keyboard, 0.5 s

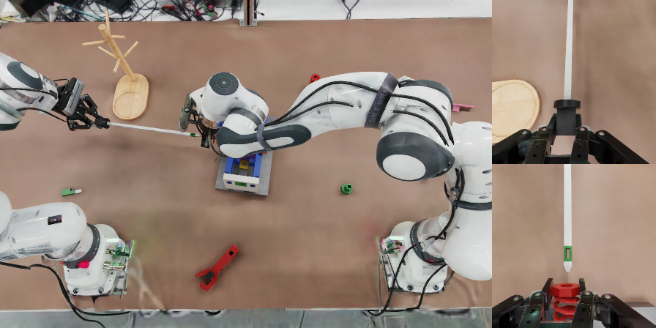R -144 935 439, -26 97 4, 13 0 99, 34. L -531 935 500, 50 86 -7, -14 1 -99, 24. Camera 1039, 0 94 34, 100 0 0

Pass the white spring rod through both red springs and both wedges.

R> a1 w1 x34 L> x24
